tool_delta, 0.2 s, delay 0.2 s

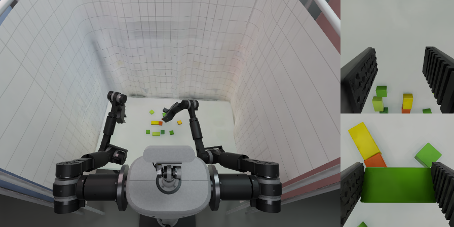R -14 1277 765, -42 88 22, 51 3 86, 56. L -310 1241 718, 9 100 1, 0 -1 100, 41. Camera 1357, 1 85 53, 100 -2 0

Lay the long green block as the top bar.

R522515523479500524489 L500500500500500500501
